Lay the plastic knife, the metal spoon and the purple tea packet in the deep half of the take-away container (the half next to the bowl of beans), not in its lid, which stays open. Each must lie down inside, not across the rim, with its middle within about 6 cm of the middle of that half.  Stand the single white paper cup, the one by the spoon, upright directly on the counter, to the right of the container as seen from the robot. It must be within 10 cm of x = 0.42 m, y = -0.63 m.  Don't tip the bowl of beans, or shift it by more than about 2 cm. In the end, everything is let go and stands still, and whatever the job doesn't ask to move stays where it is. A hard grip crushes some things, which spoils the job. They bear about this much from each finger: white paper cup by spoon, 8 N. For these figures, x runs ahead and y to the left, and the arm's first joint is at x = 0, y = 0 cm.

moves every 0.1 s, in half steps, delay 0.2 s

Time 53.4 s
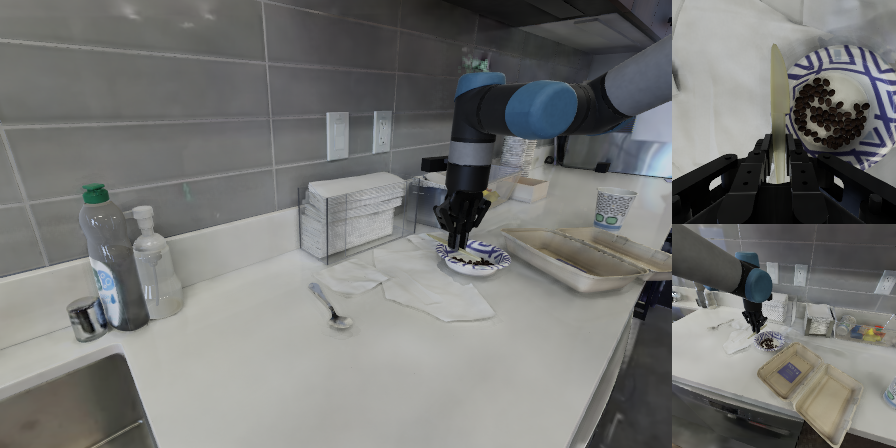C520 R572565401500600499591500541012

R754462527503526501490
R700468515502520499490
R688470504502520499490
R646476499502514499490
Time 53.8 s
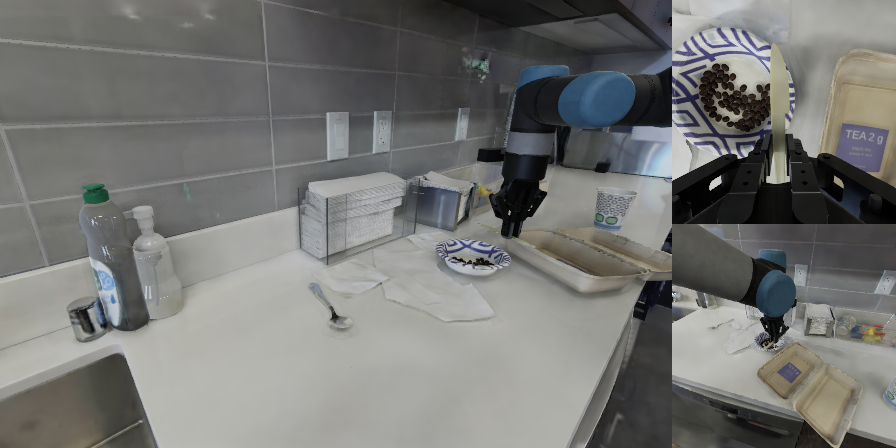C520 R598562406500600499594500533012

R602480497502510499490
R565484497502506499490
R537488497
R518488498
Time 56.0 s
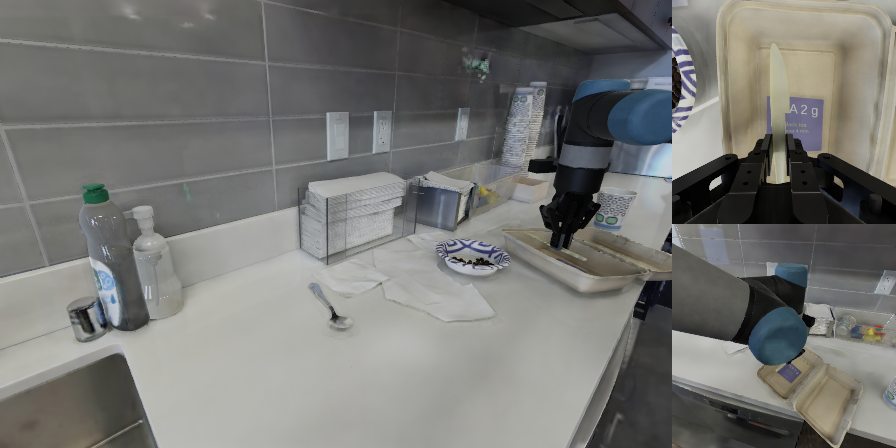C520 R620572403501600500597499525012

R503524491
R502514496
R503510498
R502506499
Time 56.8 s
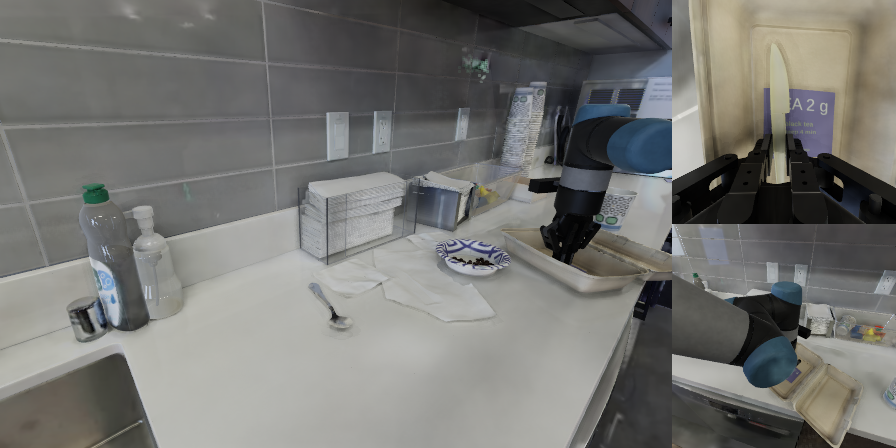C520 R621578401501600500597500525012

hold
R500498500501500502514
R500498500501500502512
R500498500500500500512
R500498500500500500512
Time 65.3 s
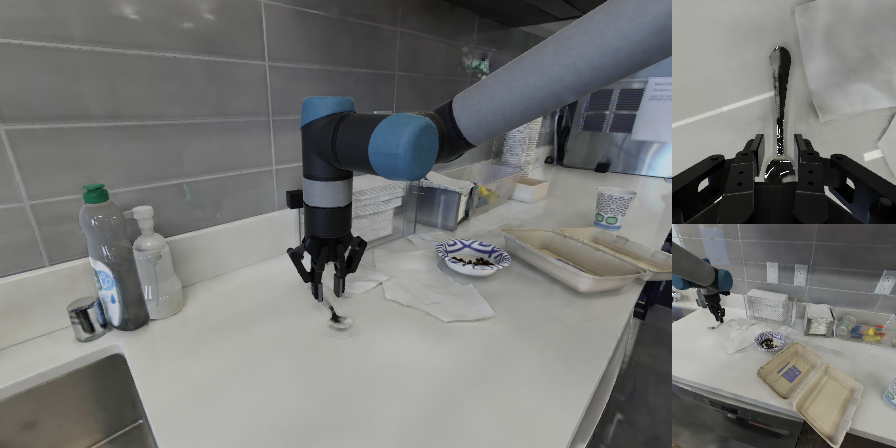C520 R500576369500600500592500540028

R502516499
R502514499
R502514499
R502514499
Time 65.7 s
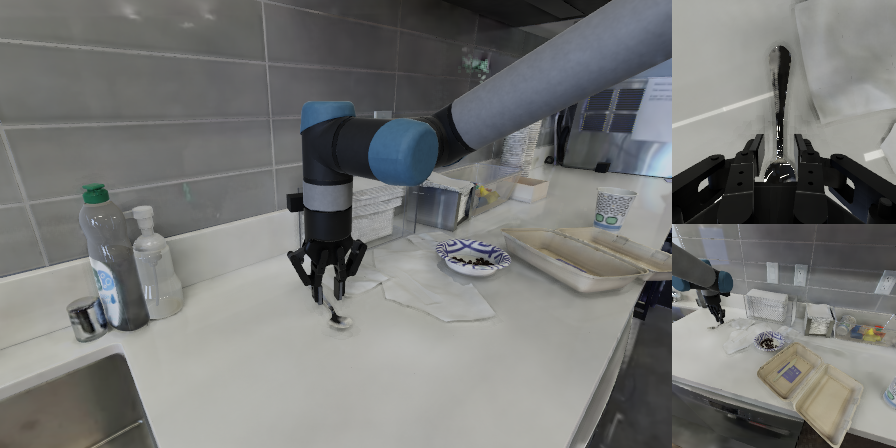C520 R500578369500600500592500539028

R502514499
R502514499
R500514500
R500514500
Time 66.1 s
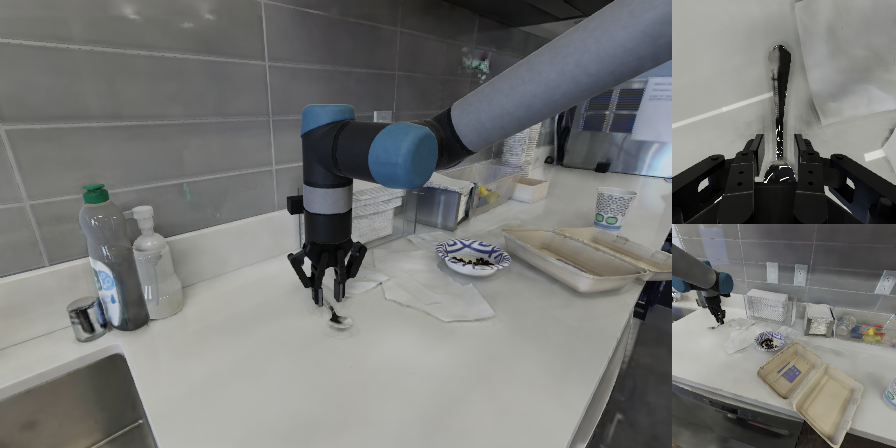C520 R500579369500600500592500539028

R502514499
R502514499
R502512499
R502510499
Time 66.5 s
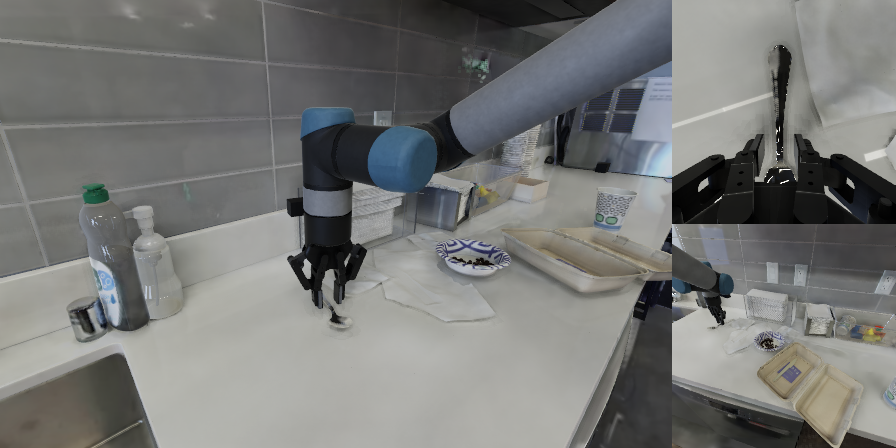C520 R500580369500600500592500539028

R502508499
R502506499
R501506497
R501504497
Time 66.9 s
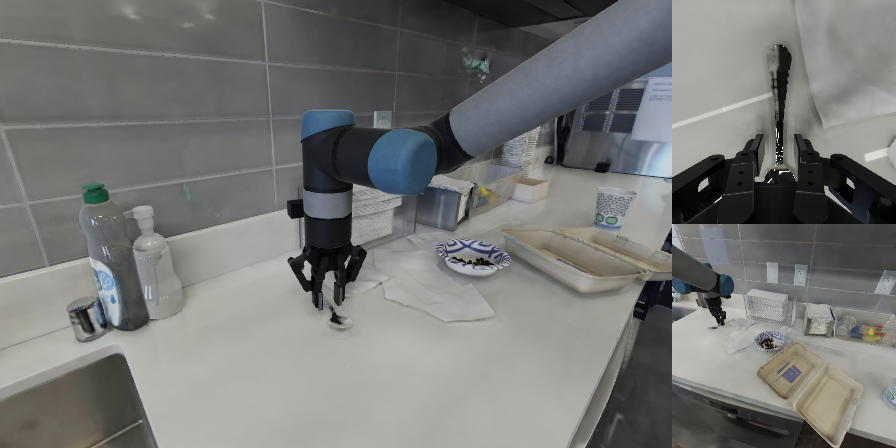C520 R500580369500600500592500539028

hold
hold
hold
hold
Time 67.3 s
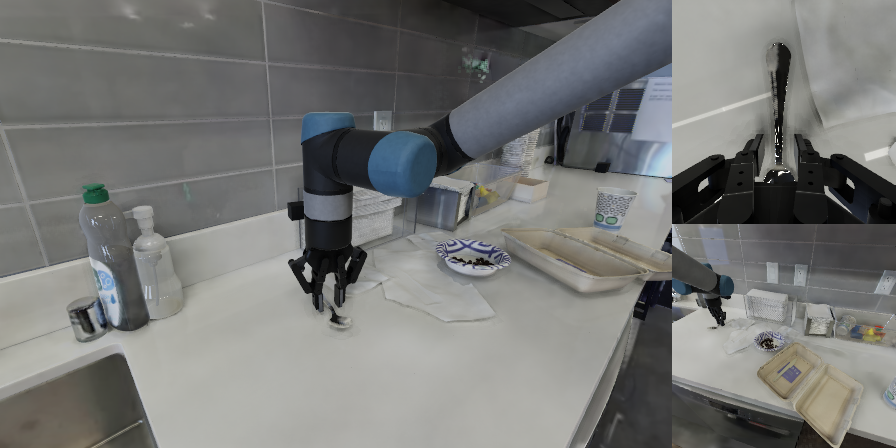C520 R500581369500600500592500539028

hold
R498498501500502500472
R498498501500502500472
R498498501500502500472
hold
R498498501500500500483
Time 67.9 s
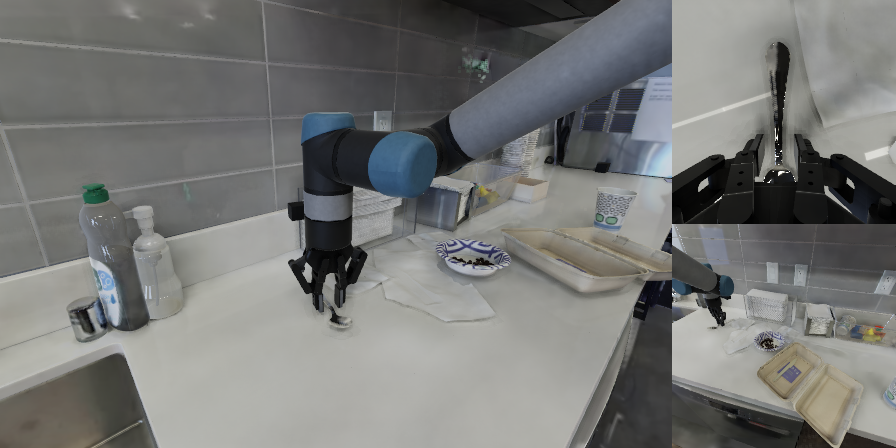C520 R500581369500600500592500538017

R498498501500500500493
R500500500500500500493
R500500500500500500493
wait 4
R500488500
R500476500
R500464500
R500454500
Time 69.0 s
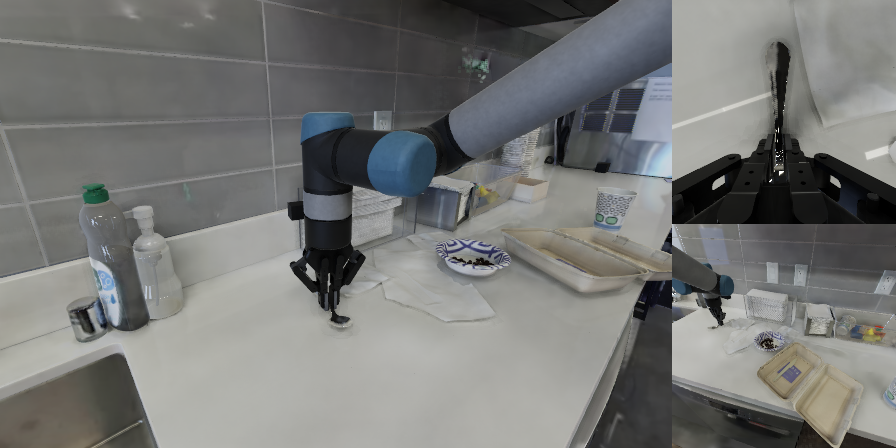C520 R500581369501600500592499538008

R498444501
R498442501
R498452501
R498462501
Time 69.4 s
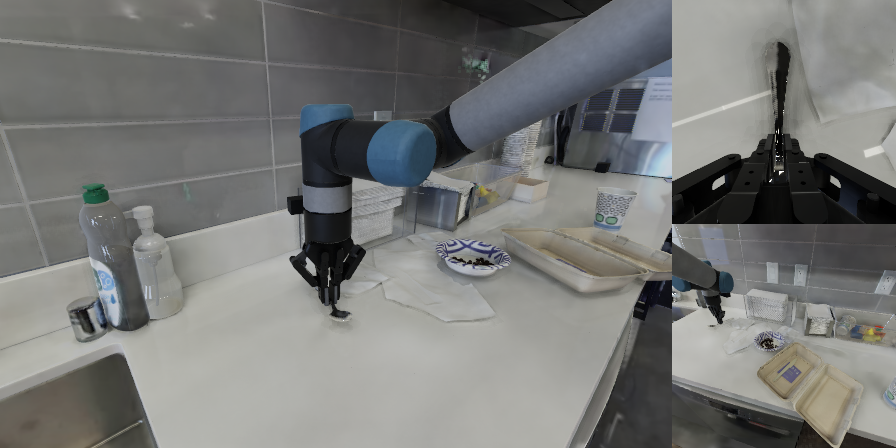C520 R500577369501600499592499538008

R498472501
R498480501
R498484501
R498490501
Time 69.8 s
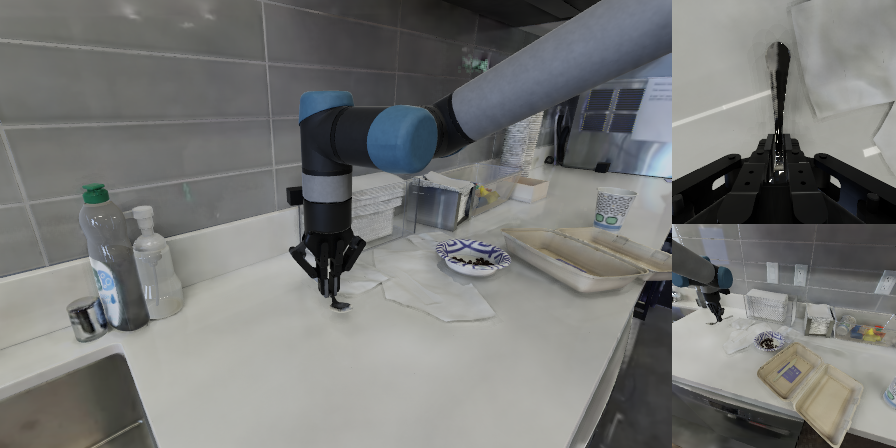C520 R500574369501600499592499538008

R500496500
hold
hold
R500504500
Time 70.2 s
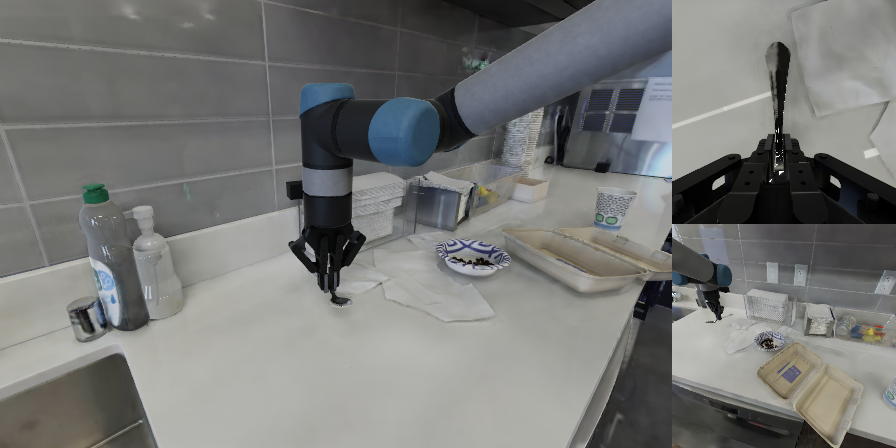C520 R500572369500600500592500538008

R500506500
R502506499
R502506499
R502506499
R502504499
R502504499
hold
R511502509
R540496538
R584488579500502500493
R642478622500504500493
R703466660500506500493
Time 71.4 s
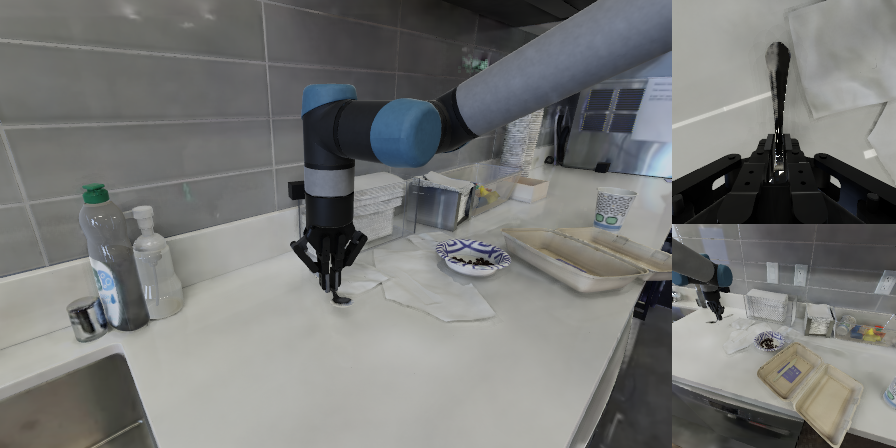C520 R503572371501600500592499538008

R674468634501506502493
R719462644501508502493
R762458647501510502493
R718464614501508502493
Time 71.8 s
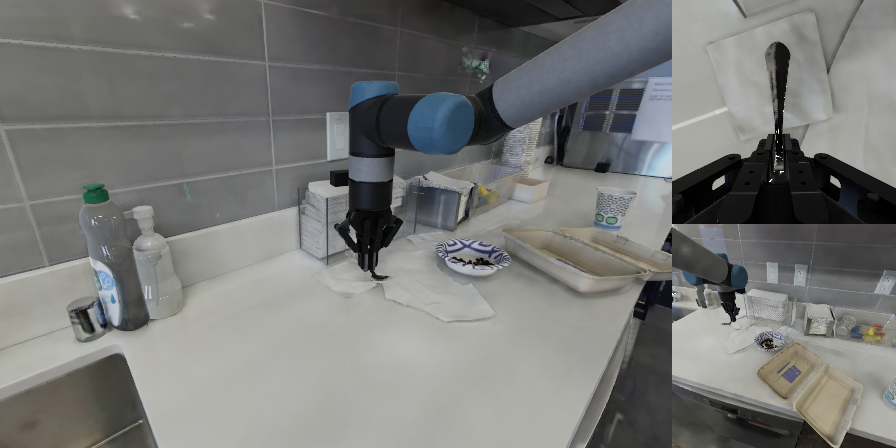C520 R524570388501600500593499536008

R764462614500508500493
R698470577500506500493
R745468575500508500493
R784466565500508500493
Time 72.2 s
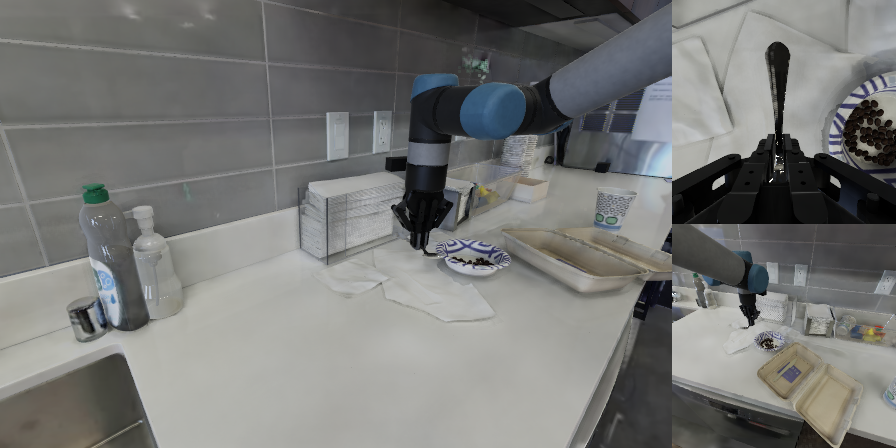C520 R553566403500600500594500533008

R734470548501508502493
R764470535501508502493
R771470516501508502493
R714476506501506502493
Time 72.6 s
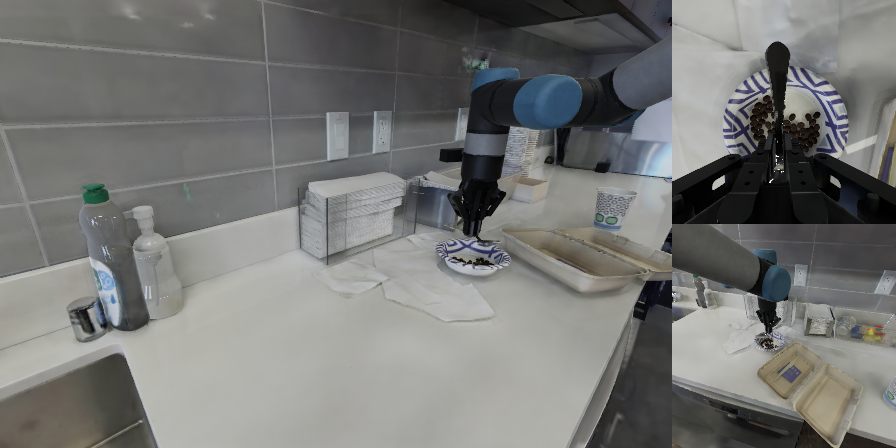C520 R579563410500600499595500530008

R718476491502506499493
R701480481502506499493
R684480476502506499493
R648484476
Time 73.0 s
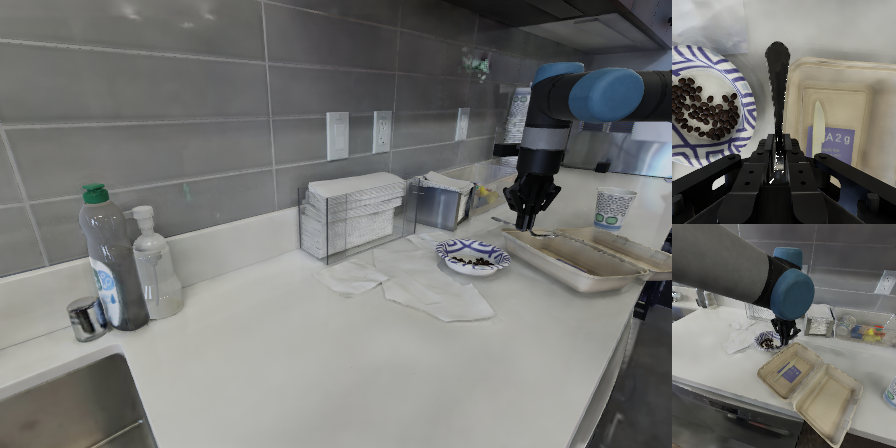C520 R607561411500600499596500527008

R600488481
R559490487
R532492493
R517492496
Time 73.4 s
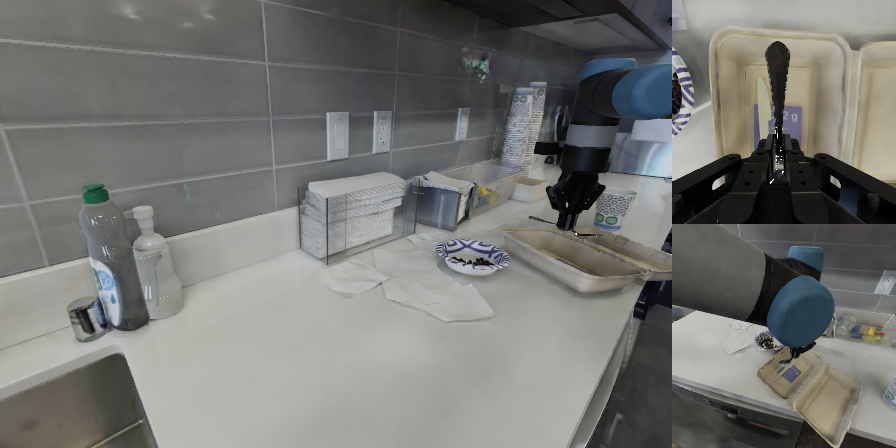C520 R626560409500600500597500525008

R508492497
R506494498
R503494498
R502496499
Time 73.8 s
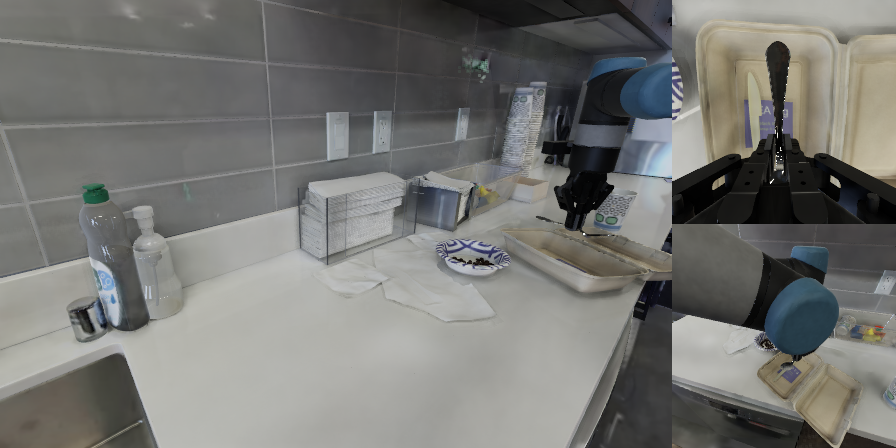C520 R628559408500600500597500525008

hold
hold
hold
hold
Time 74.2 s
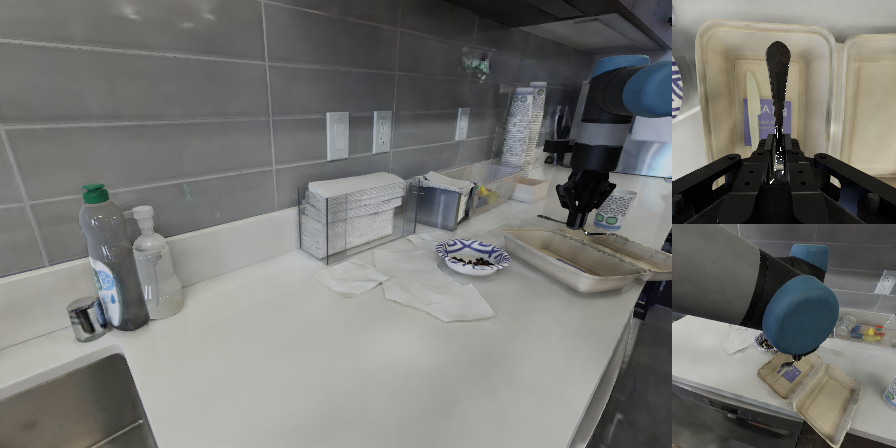C520 R629559408500600500597500525007

hold
R500526500
R504580492
R507630481
R506644477
R506618479
R504580485
R502548492
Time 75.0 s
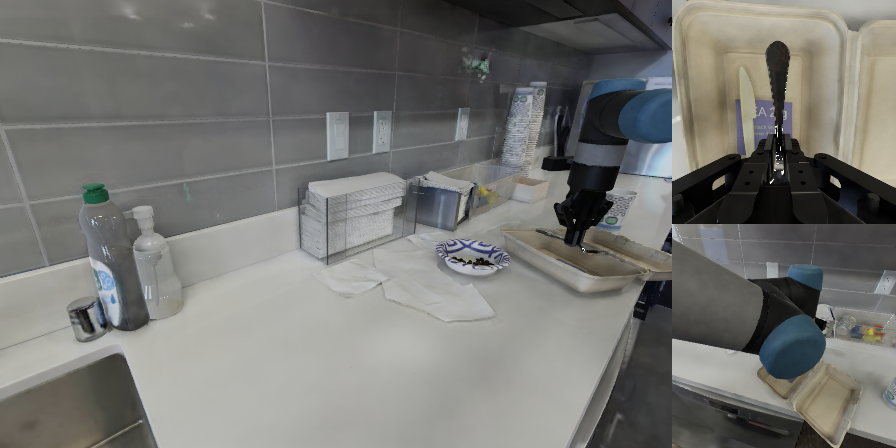C520 R629572406501600501597499525007

R501528494
R501516497
R502512499
R500508500
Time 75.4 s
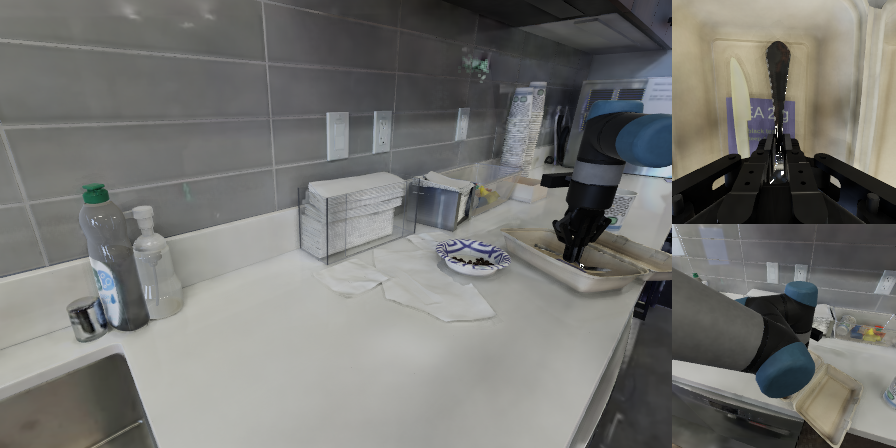C520 R629577405501600501597499525007

R500506500
hold
hold
hold
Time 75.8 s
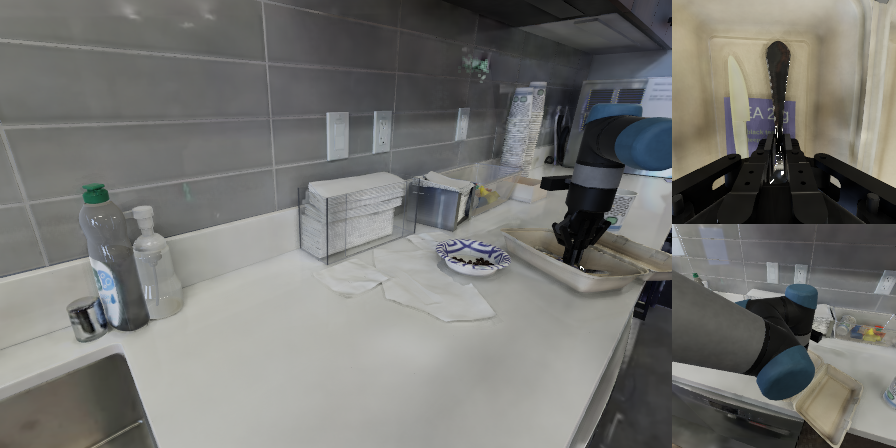C520 R629578405500600500597500525007

hold
hold
R500498500500500500521
R500498500500500500521
R500498500500500500521
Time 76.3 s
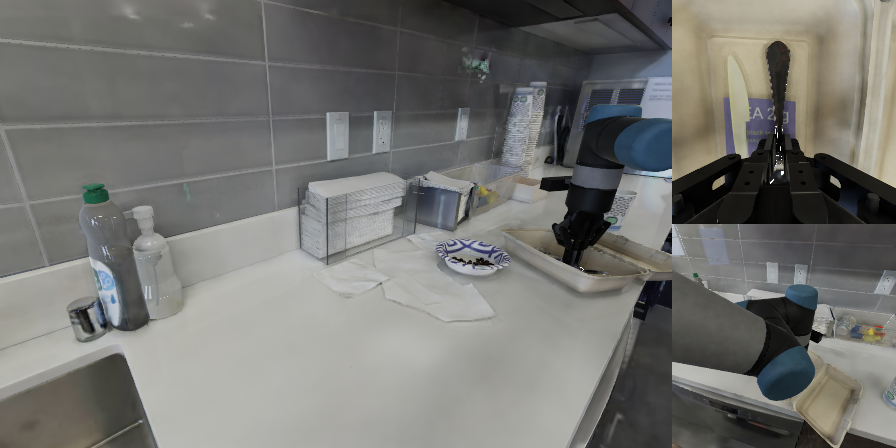C520 R629578405500600500597500525007

R501498502500500500521
R501498502500500500514
hold
hold
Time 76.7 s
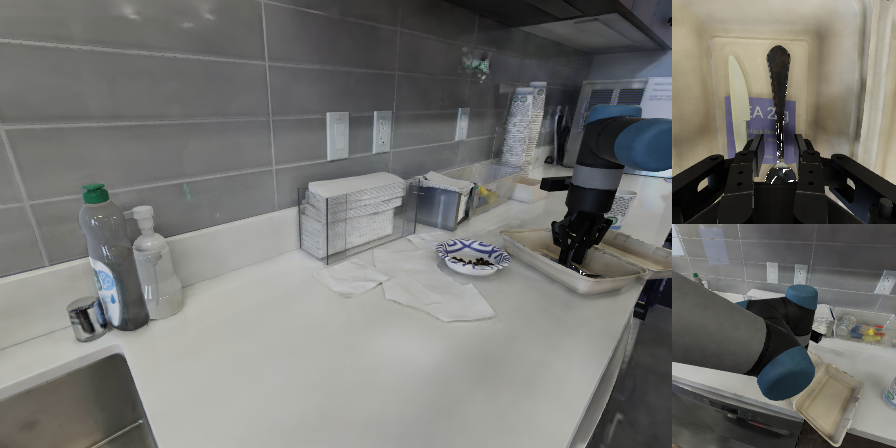C520 R629578405500600500597500525028

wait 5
R500488500
R500476500
R500464500
R500454500
R500450500
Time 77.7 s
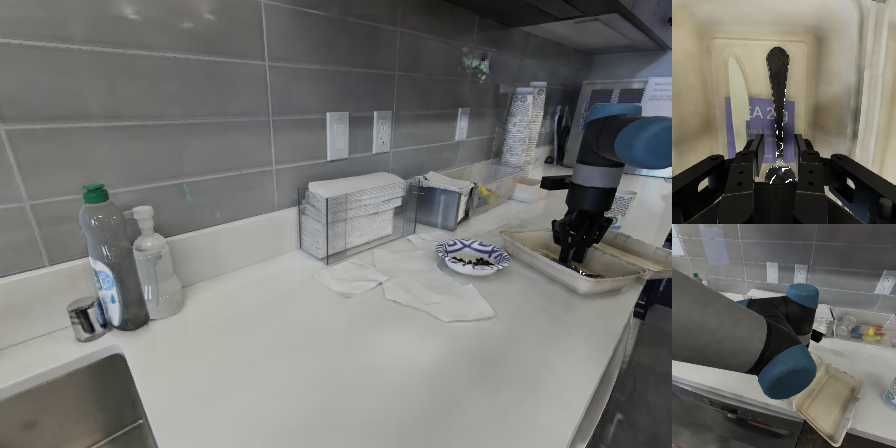C520 R630577405500600499597500525028

R500446500
R500446500
R500446500
R500444500502500499540
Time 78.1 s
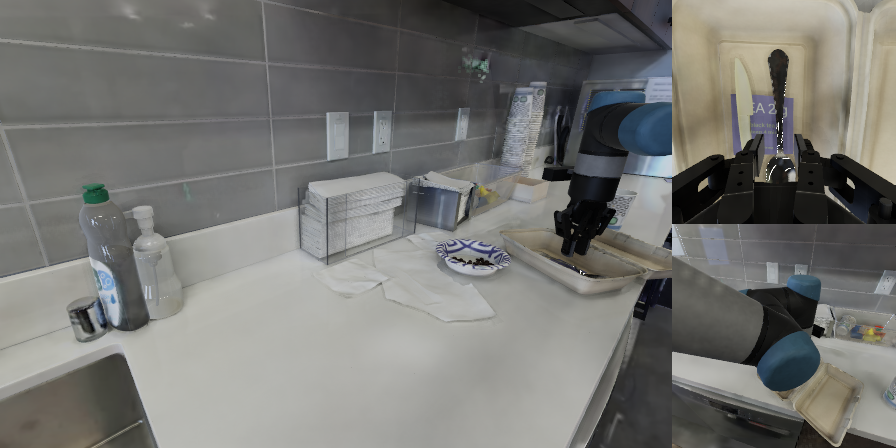C520 R630571405500600499597500525028

R500444500502500499540
R500444500502500499540
R499444498501500502540
R497444499501500502540
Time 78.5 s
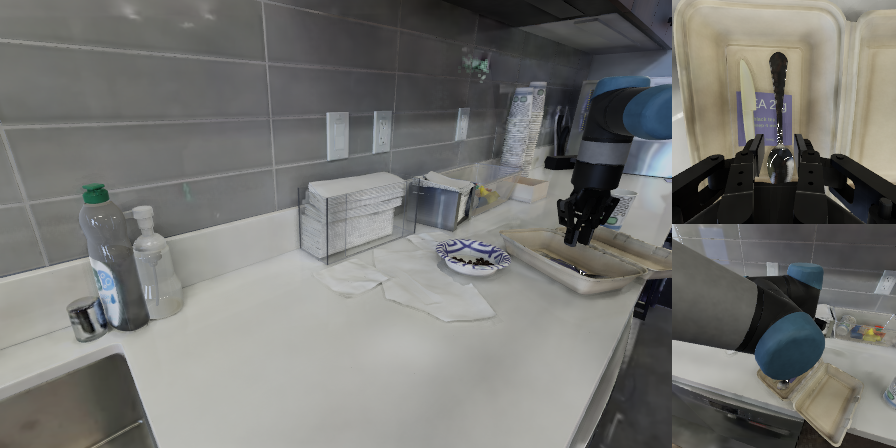C520 R630566405500600499597500525033

R497444499501500502531
R498452501500500500517
R498464501502500499517
R500476500502500499510
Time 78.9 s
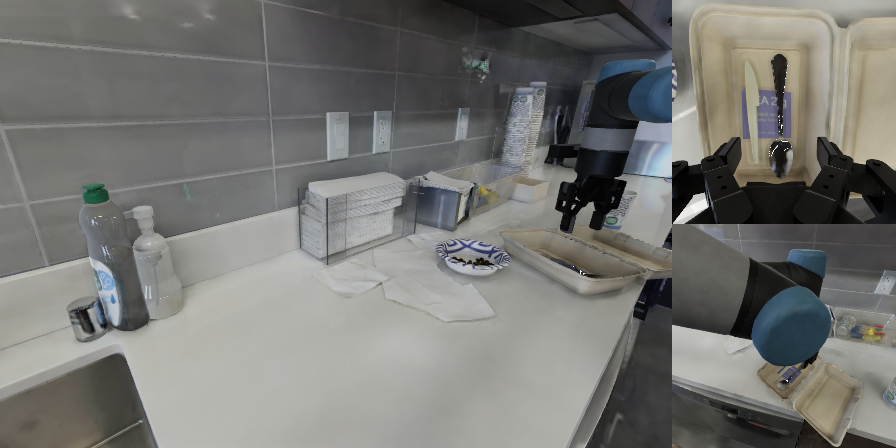C520 R630559405500600499597500525075

R499484498
R499490498
R497492499
R497494499
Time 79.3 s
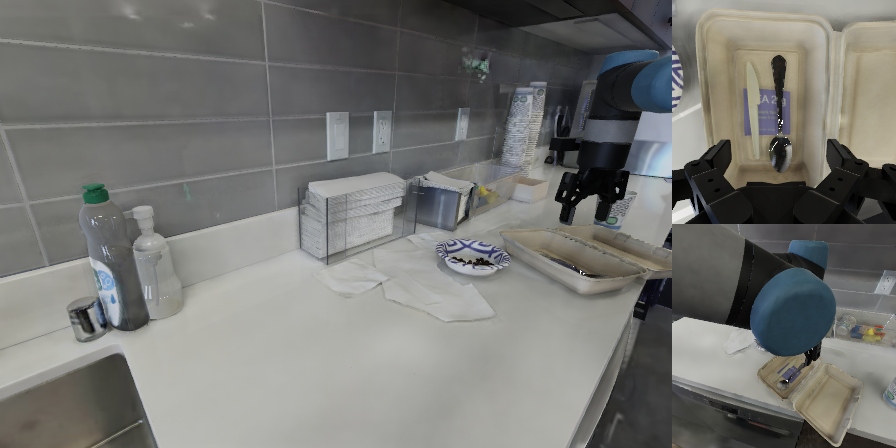C520 R630557405500600499597500525085

R497494499
R497496499
hold
hold
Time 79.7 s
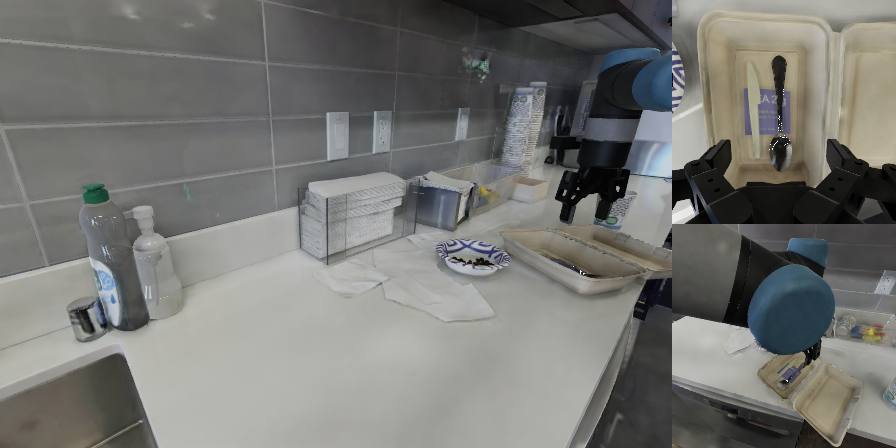C520 R630556405500600500597500525085

hold
hold
hold
hold
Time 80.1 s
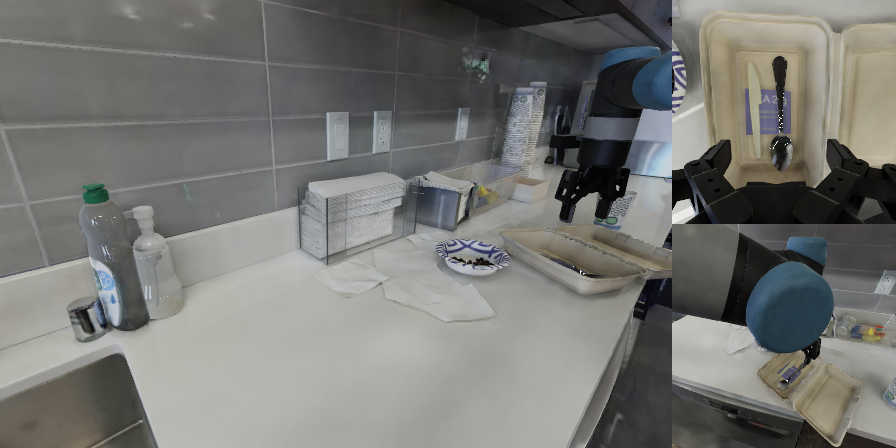C520 R629556405500600500597500525085

hold
hold
hold
hold
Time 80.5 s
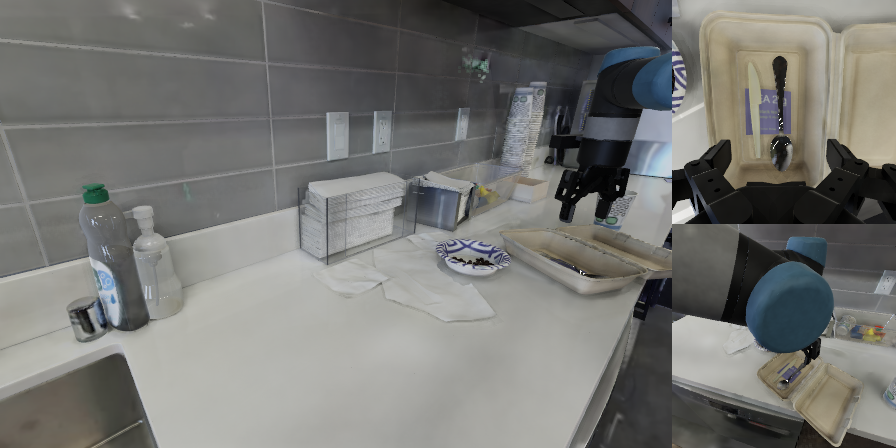C520 R629556405500600500597500525085

hold
hold
hold
hold
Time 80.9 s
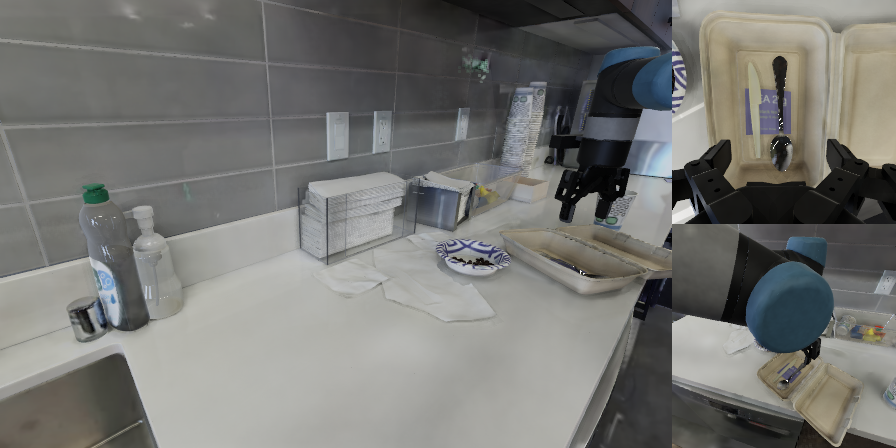C520 R629556405500600500597500525085

hold
hold
hold
hold
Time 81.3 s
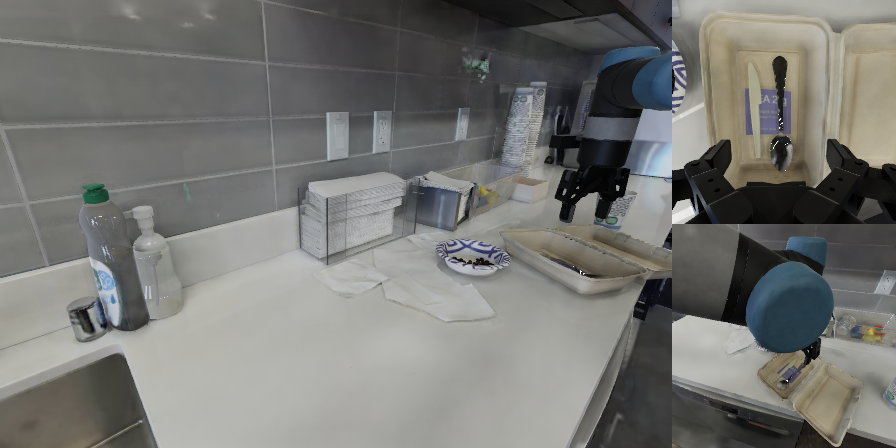C520 R629556405500600500597500525085

done
